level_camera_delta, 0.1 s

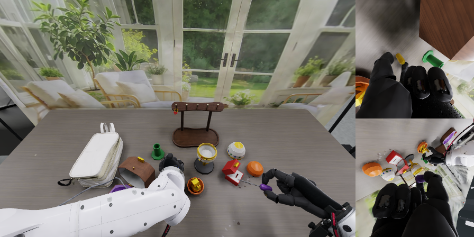R 252 449 190, -92 36 14, -14 3 -99, 14, tips -12 -138 204, -2 -152 194, -10 -118 108, 4 -115 107, 15 -113 96. L -27 598 297, -12 99 0, 6 0 100, 34, tips -20 136 199, -7 167 189, -8 128 111, 4 125 96, 20 119 86. Camera 616, 0 68 73, 100 0 0

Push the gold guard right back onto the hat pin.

R500500500500500500486i500499500 L501504499500500500466t513511496i506485491
